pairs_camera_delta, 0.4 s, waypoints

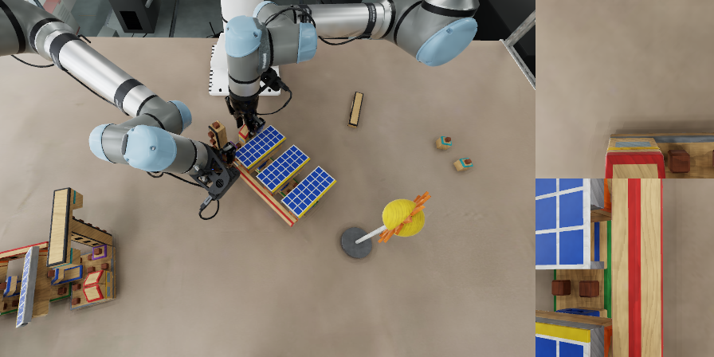R -106 -33 708, 31 7 95, -65 75 16, 1. L -68 -151 760, -5 43 90, 70 66 -28, 50. Camera 697, 5 -43 -90

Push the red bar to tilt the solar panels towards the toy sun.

R: position x=+0 y=-1 z=-1 rotation rx=+0.0 ry=+0.1 rz=-0.5 grip=-1 | L: position x=+2 y=+1 z=+2 rotation rx=+0.0 ry=+0.2 rz=+0.0 grip=+1
